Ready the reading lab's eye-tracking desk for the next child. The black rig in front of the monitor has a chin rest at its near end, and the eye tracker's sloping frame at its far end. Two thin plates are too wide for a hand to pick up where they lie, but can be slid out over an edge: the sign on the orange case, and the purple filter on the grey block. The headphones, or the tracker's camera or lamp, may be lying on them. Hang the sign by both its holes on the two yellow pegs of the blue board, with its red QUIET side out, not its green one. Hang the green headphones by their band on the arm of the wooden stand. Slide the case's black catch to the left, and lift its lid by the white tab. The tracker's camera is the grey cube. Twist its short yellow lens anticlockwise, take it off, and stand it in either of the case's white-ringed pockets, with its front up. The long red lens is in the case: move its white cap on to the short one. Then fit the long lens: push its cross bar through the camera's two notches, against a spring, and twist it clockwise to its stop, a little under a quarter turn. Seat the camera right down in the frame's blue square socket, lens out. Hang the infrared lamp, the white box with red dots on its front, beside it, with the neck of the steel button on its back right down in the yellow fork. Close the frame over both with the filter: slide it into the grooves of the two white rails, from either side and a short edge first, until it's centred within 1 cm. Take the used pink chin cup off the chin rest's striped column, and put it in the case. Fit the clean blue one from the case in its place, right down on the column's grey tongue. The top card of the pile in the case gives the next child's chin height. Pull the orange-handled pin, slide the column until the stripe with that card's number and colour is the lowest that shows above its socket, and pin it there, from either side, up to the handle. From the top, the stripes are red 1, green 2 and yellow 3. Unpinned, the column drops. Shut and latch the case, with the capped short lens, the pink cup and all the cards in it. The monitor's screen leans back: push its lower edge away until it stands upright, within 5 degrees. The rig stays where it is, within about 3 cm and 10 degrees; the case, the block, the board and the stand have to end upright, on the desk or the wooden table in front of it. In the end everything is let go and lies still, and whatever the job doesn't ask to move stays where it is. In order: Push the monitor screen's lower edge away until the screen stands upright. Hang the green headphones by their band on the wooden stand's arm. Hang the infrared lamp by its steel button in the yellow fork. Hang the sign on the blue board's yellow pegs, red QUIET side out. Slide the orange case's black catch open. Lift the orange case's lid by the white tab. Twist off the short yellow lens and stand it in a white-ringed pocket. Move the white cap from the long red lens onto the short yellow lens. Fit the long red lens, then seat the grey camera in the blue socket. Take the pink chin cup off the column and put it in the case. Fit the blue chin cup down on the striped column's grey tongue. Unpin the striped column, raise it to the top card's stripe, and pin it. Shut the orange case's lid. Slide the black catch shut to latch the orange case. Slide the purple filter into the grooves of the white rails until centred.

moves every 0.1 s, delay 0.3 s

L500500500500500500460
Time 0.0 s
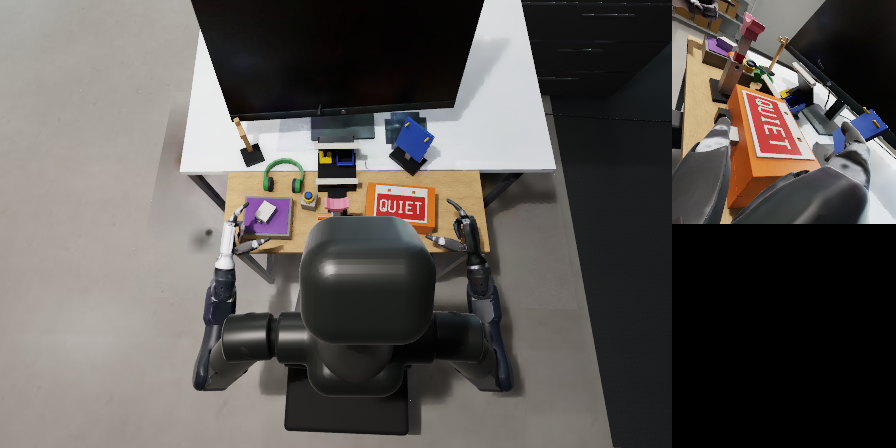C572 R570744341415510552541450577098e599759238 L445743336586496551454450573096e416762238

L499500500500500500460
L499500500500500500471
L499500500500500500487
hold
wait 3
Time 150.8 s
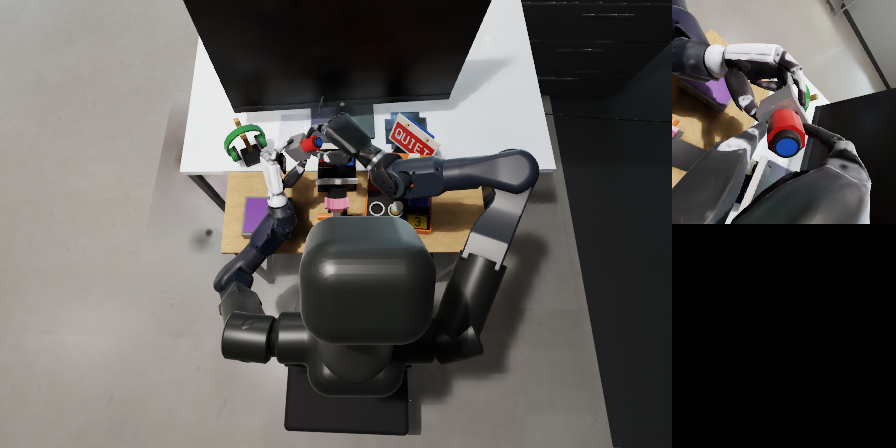C572 R482693369424563519467438571034e584663334 L478701369570462560440423522045e426760297

R503498501 L497501502
R503498501 L497501502
R502498501 L497502502
R502499502 L496501502
R502499502 L496501502
R502498501 L496502502
R502499501 L496502502
R502499501 L496501502499499500522
R502498501 L496501502499499500522
R502498502 L496502502499499500516
R500500500 L504500498500502500505
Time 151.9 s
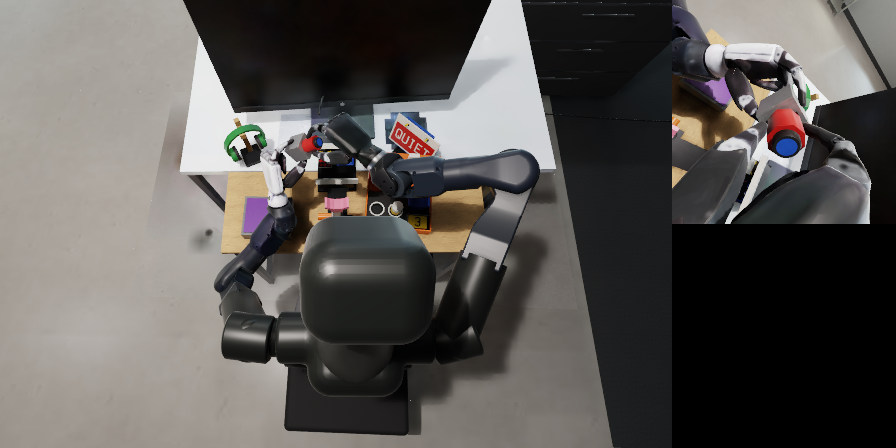C572 R482693369425563519467438571034e584663334 L479701369570462560440423522045e426760297

L506499497
L506499497
L505500498
L495504492
L486509485
L477514482497499504500
Re492484496 L472515482493498507500
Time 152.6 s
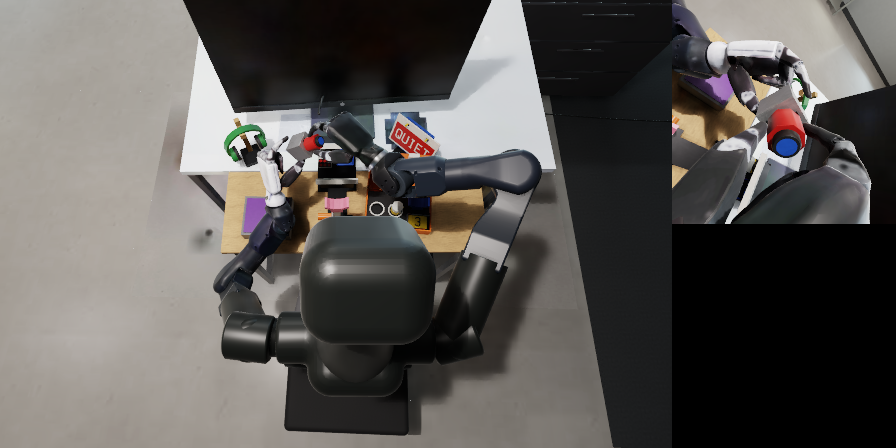C572 R483692369425563520467438572034e584663333 L476702370569463562439424522057e424760295

R504505501502499498490e492480495 L467514484490497510500e465493463
R507506502505498495490 L465515486488497512500e462488462
R505502503504498497490 L474510490491497509500
R509511506504498495490 L474510491492497509500
R514518507507497493490e499492497 L470511491490498510500
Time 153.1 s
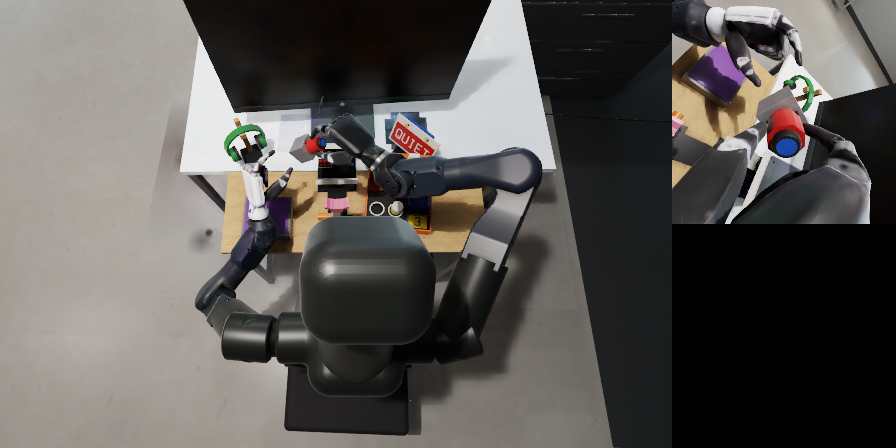C572 R485695369426564519465439571034e583660332 L465708362571475566446421529057e413759284

R517521508505498493490e498492497 L467511491491497511500
R515522508506499492490 L467511491491498511500
R513523507508498492490 L466513491490499511500
R514527508507498491490 L465513491491498511500e473470472
R515533509506498491490 L466515491491498511500e477471474
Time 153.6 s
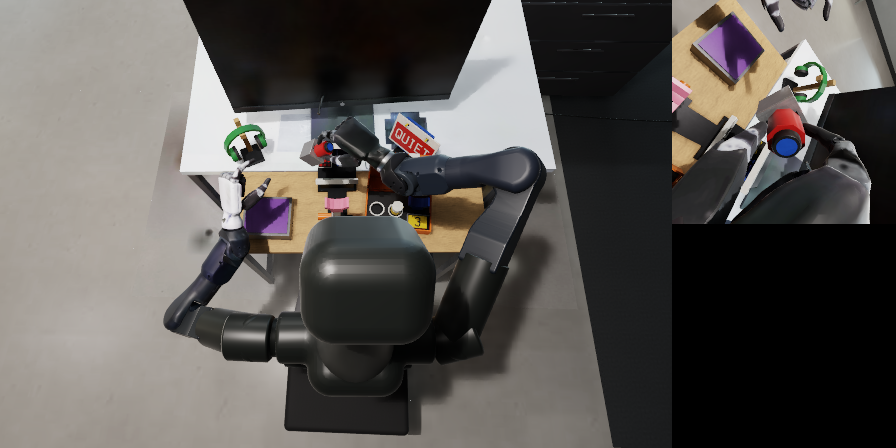C572 R489703371433571521454437563034e583658332 L451713359571497570457419540057e397749271

R513536508507498490490 L467517491491498511500
R511534506506498491490 L470515493492499510500
R509535506506498492490 L477513494493499508500
R507535506508498492490 L482511495494499507500
R506535506507498491490 L487509495495500505500
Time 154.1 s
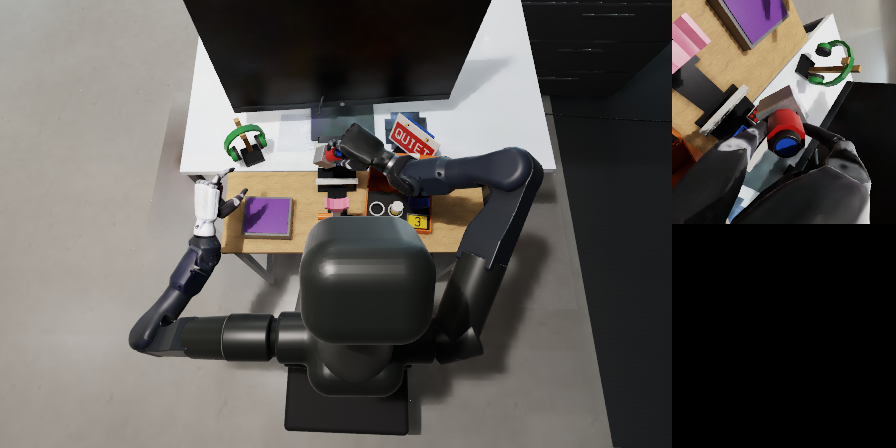C572 R495717373443577528441438552034e582661333 L436719355568518571469420551057e386736260

R504531503505498492490 L492505497497500503500
R502524503505498494490 L497503499
R501519503504498496490
R501516503503499496490
R502513502503500497490
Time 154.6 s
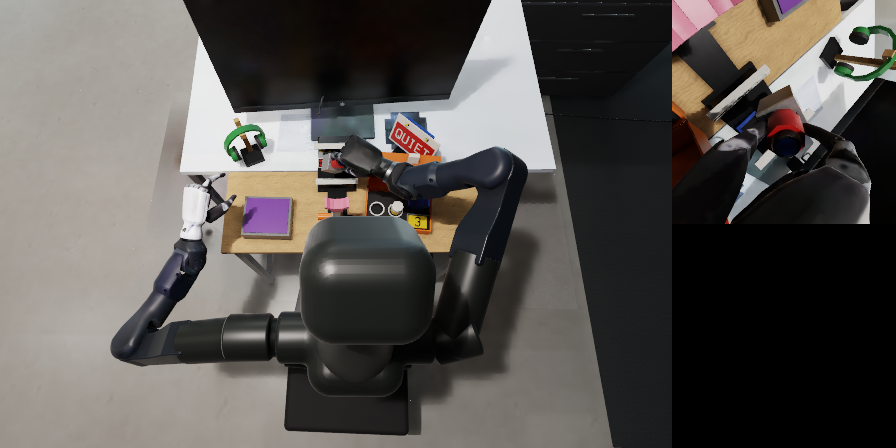C572 R498732375453581536431441542034e578667337 L430723354566529569475421556057e381728256

R501510501502499497490
R501509501502499498490
R501509502502499498490
R501509502502500497490
R501509502502500497490
